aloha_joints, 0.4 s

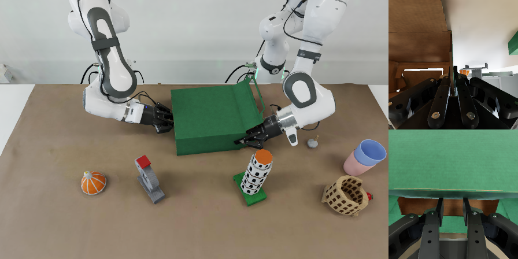R joints 4 9 14 -135 79 122 -139, 434 -69 70, -10 86 -50, 99 13 1, 31. L joints 24 13 -39 -132 -73 131 -48, 522 156 68, 9 -83 -55, 99 10 1, 4. Camera 1045 -31 878, -58 3 -81, 2 100 2
[0.419, 0.227, -0.673, -2.296, -1.271, 2.289, -0.841, 0.05, 0.062, 0.154, 0.246, -2.365, 1.375, 2.132, -2.423, 0.35]

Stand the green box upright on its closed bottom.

[0.413, 0.215, -0.678, -2.341, -1.306, 2.339, -0.774, 0.00, 0.067, 0.172, 0.270, -2.350, 1.392, 2.156, -2.405, 0.34]
